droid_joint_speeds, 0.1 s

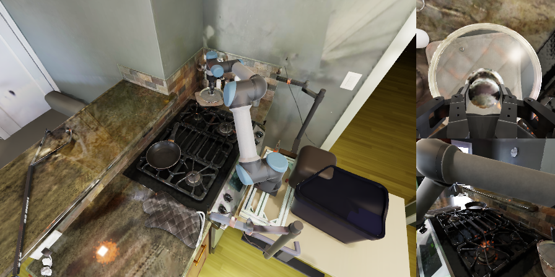R joints -226 -46 59 -103 -90 99, 635 -466 98, 0 0 -100, -57 82 0, 40. Camera 33 706 1072, 31 -57 -76, -88 -47 0

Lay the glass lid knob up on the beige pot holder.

[0.01, 0.08, -0.10, 0.01, 0.00, 0.01, 1.00]
